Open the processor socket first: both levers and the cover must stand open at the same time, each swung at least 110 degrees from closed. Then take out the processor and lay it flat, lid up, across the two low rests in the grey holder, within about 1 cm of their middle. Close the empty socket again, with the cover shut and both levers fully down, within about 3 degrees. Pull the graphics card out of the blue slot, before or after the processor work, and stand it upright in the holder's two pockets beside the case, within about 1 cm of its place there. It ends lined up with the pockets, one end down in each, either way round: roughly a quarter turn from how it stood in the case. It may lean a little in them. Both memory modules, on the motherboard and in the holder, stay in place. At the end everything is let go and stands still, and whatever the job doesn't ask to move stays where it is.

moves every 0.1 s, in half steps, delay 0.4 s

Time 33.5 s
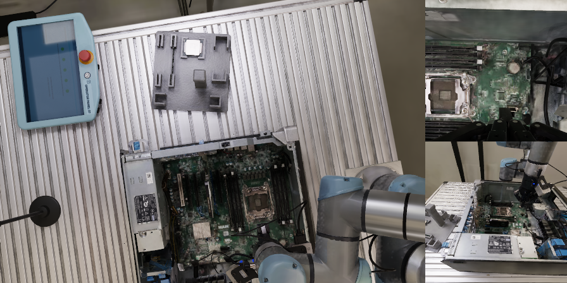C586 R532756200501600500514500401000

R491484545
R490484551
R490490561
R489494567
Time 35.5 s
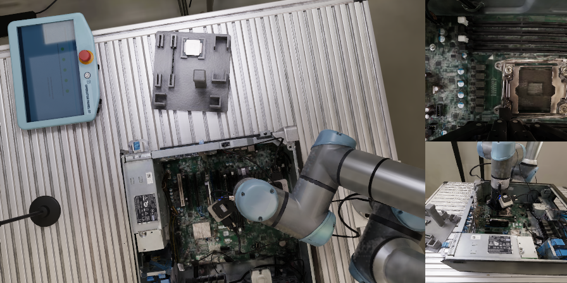C586 R523770233500600501514501401000

hold
R502496500
hold
hold
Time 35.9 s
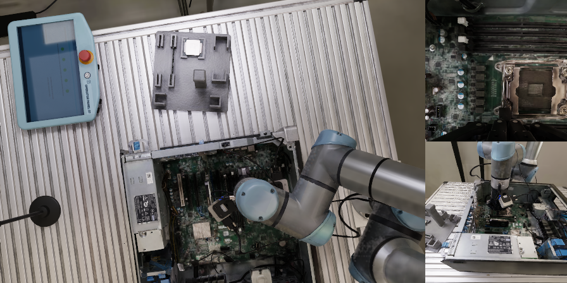C586 R523770234500600501514501401000

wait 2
R498480500
R498462500500498500500
R484426501500476500536
R472406502500452500536
R450406504500422500536
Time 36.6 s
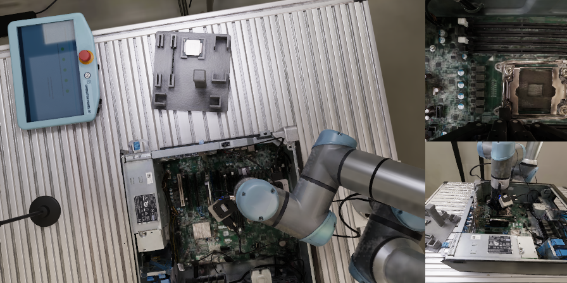C586 R523770233500600501514501401000

R442424504500408500524
R438446502500398500512
R440454500500398500500
R444472496498398500500
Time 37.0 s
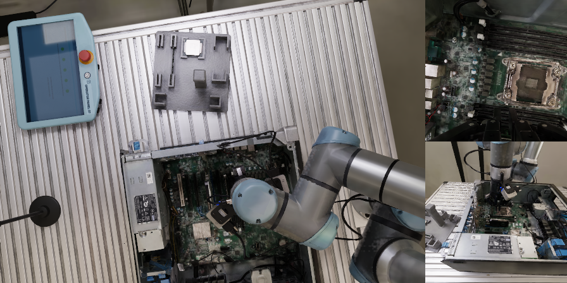C586 R520757234500600501532501405018

R444484494498398500500
R450502492500400500500
R450512492500402500500
R468530496500428500500
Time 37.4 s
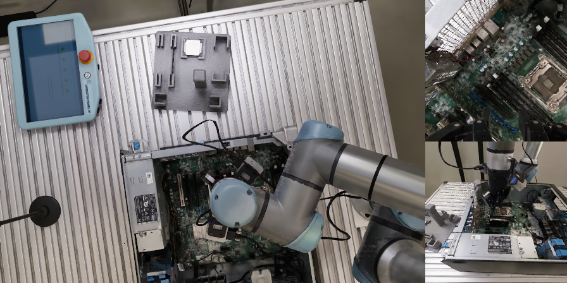C586 R510747234500600501581500441036

R480542497500452500500
R496532498500482500500
R498514498500490500500
hold
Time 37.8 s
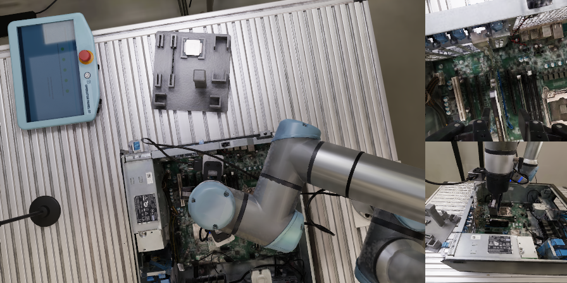C586 R502747233500600500600500499036

hold
hold
hold
R498516500
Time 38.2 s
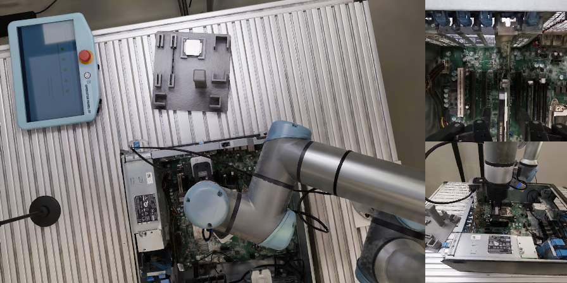C586 R500752233500600500599500514036

R498532500
R500542500
R500540500
R500528500
R500518500
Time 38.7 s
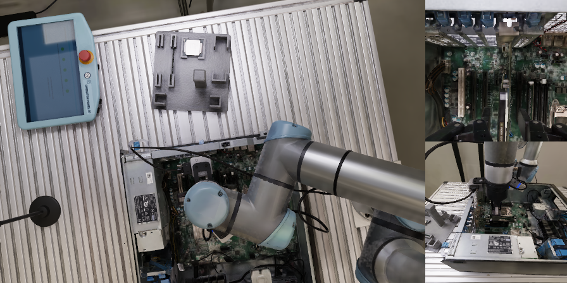C586 R500753233500600500599500514036

R500506498500502500472
R500504498500502500472
R500502498500502500473
R502502500500500500487
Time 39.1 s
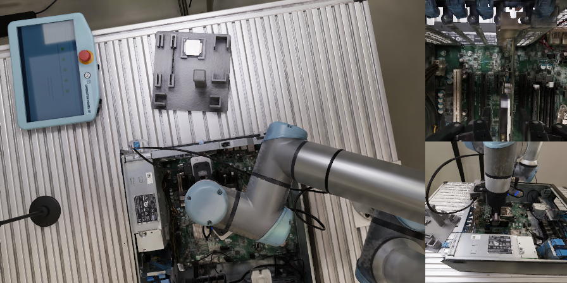C586 R500759233500600500599500514036

R500500498500500500491
R500498498500498500491
R500496498500500498491
R498492498
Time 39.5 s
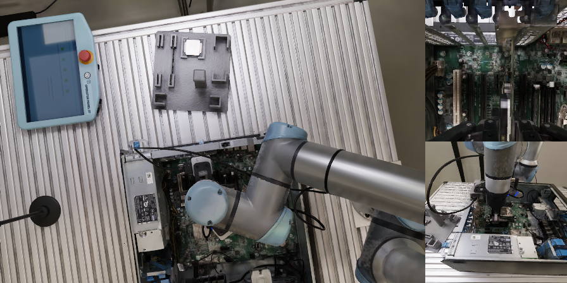C586 R500759233499600500599501513017

R498488500
R496484500
R496482498
R496480498
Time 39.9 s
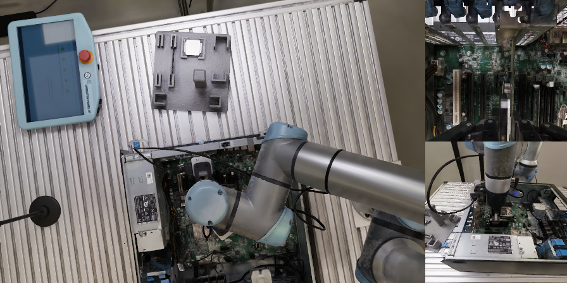C586 R500759233500600500599500513017

R499482490
R501482484
R501480480
R501476480
